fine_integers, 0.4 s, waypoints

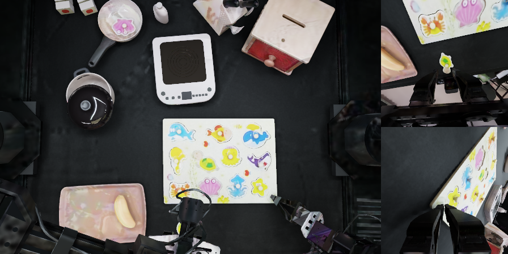R -153 -228 24, 39 63 -67, 36 57 74, 0. L -237 8 52, 0 0 -100, -15 -99 0, 33. Camera -12 3 677, 7 -2 -100, 1 -100 2
-15276,-22846,2376,7445,25879,11451,0,-23725,764,5170,-31305,2416,-20,3333

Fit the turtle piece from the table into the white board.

-14907,-23355,1597,7509,25878,10996,0,-24174,736,5047,-31364,2348,-68,3372
